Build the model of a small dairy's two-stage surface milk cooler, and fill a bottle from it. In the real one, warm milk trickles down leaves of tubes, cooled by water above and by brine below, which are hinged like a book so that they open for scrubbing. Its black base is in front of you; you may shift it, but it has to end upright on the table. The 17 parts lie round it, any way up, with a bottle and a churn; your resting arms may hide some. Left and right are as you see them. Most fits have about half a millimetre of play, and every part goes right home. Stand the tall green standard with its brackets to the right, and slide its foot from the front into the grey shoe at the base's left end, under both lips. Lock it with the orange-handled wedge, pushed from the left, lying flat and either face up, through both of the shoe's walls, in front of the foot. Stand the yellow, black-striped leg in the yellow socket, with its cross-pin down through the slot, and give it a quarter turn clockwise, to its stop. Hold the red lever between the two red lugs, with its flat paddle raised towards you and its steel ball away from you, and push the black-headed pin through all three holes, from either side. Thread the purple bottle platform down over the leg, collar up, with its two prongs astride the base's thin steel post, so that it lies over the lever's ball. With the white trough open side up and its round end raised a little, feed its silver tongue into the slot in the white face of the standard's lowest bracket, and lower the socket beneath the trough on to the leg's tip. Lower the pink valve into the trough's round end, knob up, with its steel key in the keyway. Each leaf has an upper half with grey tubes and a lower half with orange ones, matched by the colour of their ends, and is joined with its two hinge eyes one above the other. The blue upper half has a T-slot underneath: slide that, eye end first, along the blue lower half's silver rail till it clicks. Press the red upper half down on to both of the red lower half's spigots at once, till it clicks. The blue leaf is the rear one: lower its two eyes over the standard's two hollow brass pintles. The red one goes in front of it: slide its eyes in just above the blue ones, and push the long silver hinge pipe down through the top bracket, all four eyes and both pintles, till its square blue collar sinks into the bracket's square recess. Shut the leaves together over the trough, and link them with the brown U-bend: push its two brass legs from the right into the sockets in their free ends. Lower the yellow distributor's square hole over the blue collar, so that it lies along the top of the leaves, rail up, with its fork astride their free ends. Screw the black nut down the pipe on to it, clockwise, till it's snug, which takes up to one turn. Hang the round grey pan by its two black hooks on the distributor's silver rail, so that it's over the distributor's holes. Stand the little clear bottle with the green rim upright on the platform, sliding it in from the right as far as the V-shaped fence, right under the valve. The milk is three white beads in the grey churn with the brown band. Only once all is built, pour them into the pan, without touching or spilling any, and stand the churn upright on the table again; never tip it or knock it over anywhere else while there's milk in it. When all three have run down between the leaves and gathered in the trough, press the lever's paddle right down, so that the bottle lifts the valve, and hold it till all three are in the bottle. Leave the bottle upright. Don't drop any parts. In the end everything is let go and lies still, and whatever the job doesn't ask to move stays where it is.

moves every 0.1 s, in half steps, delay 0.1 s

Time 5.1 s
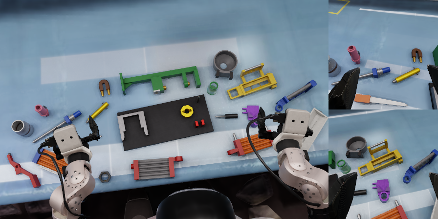C574 R572691304510549586599501488084e589680230 L443700298473549583594495534083e447696222

L545528545502508502500
L556532556502510502500
L540522539502506504500
L542520539500506504500
L549524546500508504500
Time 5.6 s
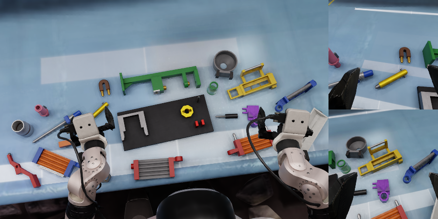C574 R572691304510549586599501488084e589680230 L451707307476549584595496530083e452699228

L558530555500508504500
L542522537502506504500
L544520537501506506500
L551520546501508506500
L558524555499510506500
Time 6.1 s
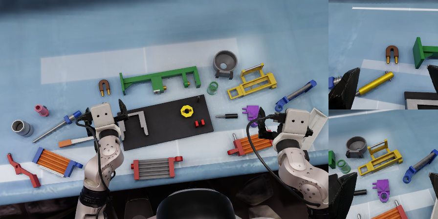C574 R572691304510549586599501488084e589680230 L460714315478551583596499527083e456701235

L542516539502508504500
L537514534502506504500
L535508534504506504500
L536506538504508504500
L531502532504506502500
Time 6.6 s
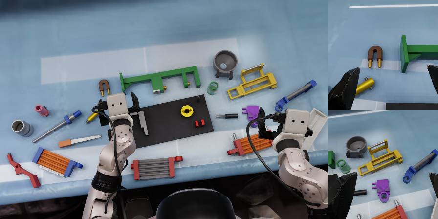C574 R572691304510549586599501488084e589680230 L467720322479552583597502524083e461701242

L527498527504506502500
L521494524506506503500
L517492524506506503500
L517490524506504501500
L519488526506504501500
